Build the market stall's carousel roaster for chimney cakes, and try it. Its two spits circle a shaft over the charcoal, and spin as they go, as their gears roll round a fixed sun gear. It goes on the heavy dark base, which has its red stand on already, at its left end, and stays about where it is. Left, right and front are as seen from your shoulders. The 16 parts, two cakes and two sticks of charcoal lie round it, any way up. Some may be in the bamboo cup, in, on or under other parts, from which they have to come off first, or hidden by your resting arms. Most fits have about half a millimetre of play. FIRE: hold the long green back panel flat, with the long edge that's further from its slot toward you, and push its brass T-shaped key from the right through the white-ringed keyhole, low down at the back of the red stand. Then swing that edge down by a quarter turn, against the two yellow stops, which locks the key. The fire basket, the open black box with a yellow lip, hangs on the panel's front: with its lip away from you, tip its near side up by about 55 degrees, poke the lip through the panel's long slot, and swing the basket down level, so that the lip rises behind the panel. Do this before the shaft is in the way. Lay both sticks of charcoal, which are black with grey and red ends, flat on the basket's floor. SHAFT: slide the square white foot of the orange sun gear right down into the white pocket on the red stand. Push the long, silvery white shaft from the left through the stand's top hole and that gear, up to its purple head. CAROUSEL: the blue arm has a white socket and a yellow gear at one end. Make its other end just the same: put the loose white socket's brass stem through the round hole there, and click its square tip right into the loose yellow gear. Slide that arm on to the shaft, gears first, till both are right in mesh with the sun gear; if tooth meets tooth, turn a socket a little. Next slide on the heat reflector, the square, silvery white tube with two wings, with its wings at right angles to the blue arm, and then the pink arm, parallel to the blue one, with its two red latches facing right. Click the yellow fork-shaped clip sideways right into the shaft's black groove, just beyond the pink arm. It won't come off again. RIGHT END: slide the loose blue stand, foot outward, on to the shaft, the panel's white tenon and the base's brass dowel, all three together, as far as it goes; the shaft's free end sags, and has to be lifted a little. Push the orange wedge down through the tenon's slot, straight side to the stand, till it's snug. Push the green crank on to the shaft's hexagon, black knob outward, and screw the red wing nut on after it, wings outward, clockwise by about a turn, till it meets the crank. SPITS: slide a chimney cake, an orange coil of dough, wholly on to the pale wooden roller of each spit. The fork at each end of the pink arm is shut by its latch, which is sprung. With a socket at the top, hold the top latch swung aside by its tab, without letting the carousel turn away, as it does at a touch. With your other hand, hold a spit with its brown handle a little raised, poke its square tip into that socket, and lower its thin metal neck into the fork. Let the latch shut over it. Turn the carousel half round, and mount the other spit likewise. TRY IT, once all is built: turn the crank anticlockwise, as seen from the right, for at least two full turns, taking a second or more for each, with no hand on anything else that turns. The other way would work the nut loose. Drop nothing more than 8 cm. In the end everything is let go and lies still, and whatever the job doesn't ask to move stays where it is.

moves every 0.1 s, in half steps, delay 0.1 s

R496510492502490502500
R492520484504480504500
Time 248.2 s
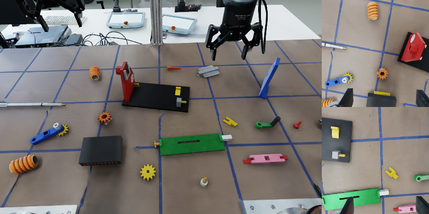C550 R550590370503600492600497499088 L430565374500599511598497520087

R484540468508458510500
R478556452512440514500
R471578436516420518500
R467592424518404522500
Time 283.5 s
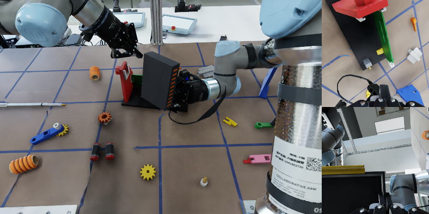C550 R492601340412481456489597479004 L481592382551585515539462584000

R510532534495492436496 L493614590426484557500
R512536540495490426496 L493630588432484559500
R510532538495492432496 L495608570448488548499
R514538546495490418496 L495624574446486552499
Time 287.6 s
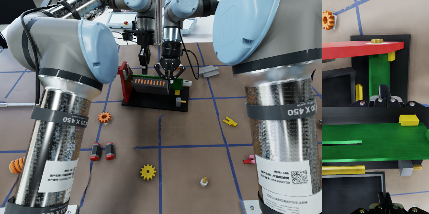C550 R503630383491577437599499485004 L478634411493586450514551585000

R508510542 L492510484
R508506536 L494508488
R506502532 L496506492
R506500528502500498496 L498504496
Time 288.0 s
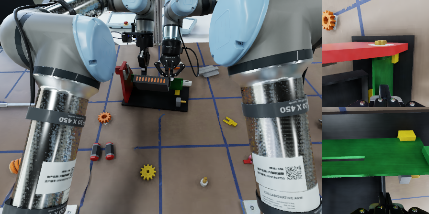C550 R504631388492578438599499485004 L478635409493586450514551585000

R506498526504500498496
R506498522506500498496
R506498520506500498496
R504500514
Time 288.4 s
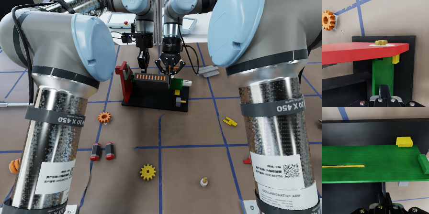C550 R504631391492579439599499486004 L477636408493586450514551585000

R504500510
R502500506
R502500504
R502500504
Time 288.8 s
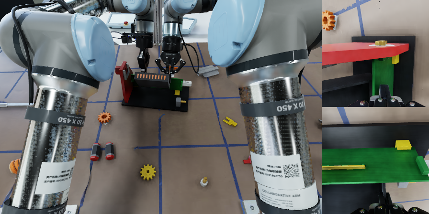C550 R505631392493580441599499486004 L477636409494586450514551585000

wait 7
R500506496510500500496
R498508494520502500496
R498512492534502498496
R496512490542502496496
R496514490548502494496
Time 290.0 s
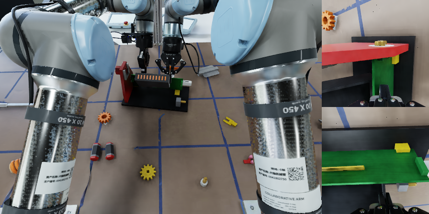C550 R505632392492584447599499485004 L477636409494586450514551585000

R496516490552500492496
R498518490552500492496
R498518492554500492496
R498518492554500492496
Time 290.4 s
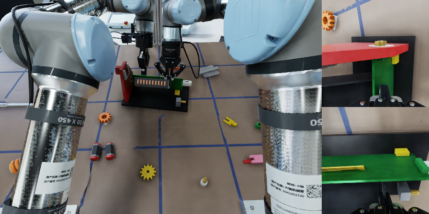C550 R505634392495594465599500484004 L477636409494586450514551585000

R500518492554498492496
R500520494554498492496
R500520496554498492496
R500520496554500492496
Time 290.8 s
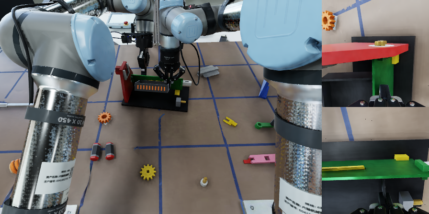C550 R505636391498599487599500485004 L477636409494586450514551585000

R500520498552500492496
R500520498552500492496
R500520500552500492496
R500520500552500492496
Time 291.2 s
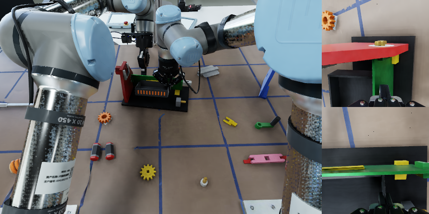C550 R505639391502600509599500485004 L477636409494586450514551585000

R500520502550500492496
R500516502544500494496
R500514500538500494496
R502510500526500496496
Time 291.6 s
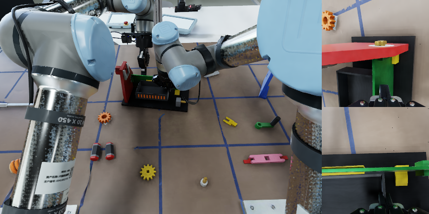C550 R505641392505595529599500485004 L477636409493586450514551585000

R502508498518500498496
R500506498510498498496
R500504496
R500504496
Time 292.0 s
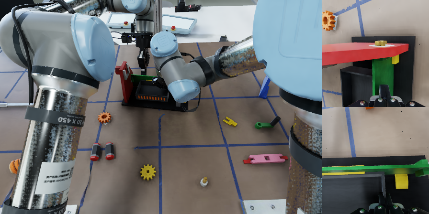C550 R505642392506592538599500485004 L477636409493586450514551585000

R500504496
R500504496
R500504496
R500504498
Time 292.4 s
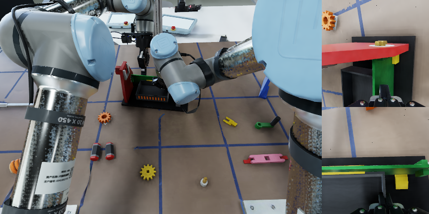C550 R505642392506592539599500486004 L477636409493586450514551585000

hold
hold
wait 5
R500498500500502500514 L502486508
R500498500500502500514 L502470518
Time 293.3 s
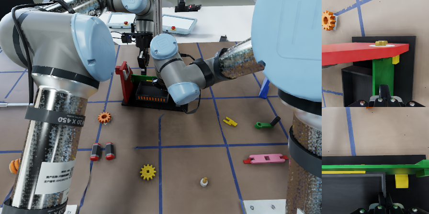C550 R505643392506592539599500486004 L477636409493586450514551585000

R500498500500502500514 L496446526504494504540
R500498500500500500514 L490428530506488506540
L474404530512472514540
L458384530518458520540
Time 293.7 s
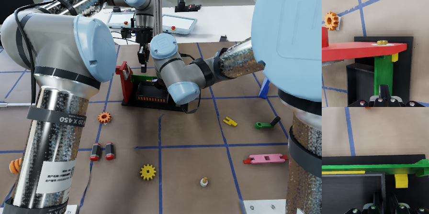C550 R505643391506592538599500485018 L477630411494587451512550586007

R498480494 L442382518520446524531
R498464486 L430380507524440526515
R494438474 L412398481526434526500
R492420464 L400418461526430526500
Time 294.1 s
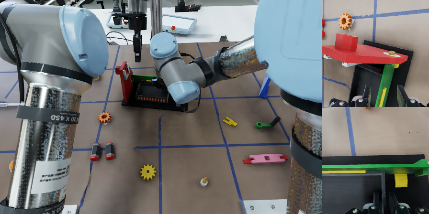C550 R505641391506592538599500486018 L471617414495590456490543590042

R476428446496496500522 L379440429528422526500
R461442430492494500522 L361460403530418528500
R431468403486488500522 L347476381530412526500
R407488379480482500522 L339488367532410526500
